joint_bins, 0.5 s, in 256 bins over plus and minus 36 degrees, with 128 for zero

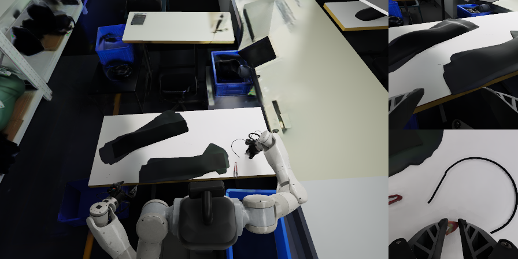R joints -62 -39 64 -78 -8 31 74, 453 -324 29, 18 33 -93, 87 -49 -1, 17. L joints 131 -75 -150 -121 -9 29 -71, 247 411 131, 75 -31 -59, -36 -93 2, 82. Camera -155 39 1271, 55 -1 -83, -6 -100 -2

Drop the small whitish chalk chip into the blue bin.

128 142 123 114 143 136 124 43 128 128 128 128 128 128 128 255
